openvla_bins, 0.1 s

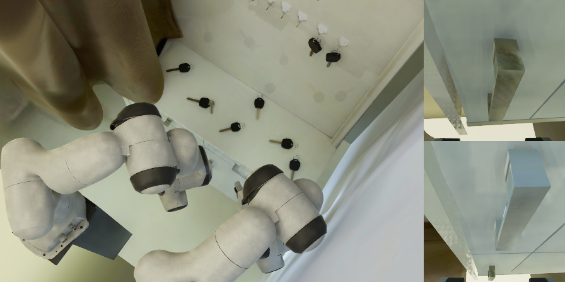R 84 152 1715, -38 -86 34, 2 36 93, 42. L -197 -34 1771, -31 -88 37, 2 38 92, 42. Camera 1781, 0 -29 -96

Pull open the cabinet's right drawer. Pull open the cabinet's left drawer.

127 129 131 131 128 131 138 128 128 131 133 129 132 136
